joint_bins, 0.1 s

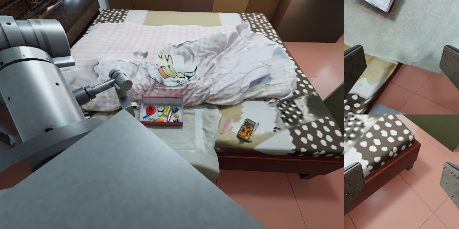R joints 113 -101 -66 -78 10 51 -5, 729 -409 272, 74 -1 -68, -1 -100 0, 78. L joints 103 94 -95 -103 -20 87 14, 313 588 173, 0 1 -100, -34 -94 -1, 78. Torso joints 199. Base. Head 42 53. Camera 68 41 914, 45 41 -80, 67 -74 0

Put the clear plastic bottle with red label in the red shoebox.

128 128 128 128 128 128 128 255 128 128 128 128 128 128 128 255 128 128 128 128 128 128
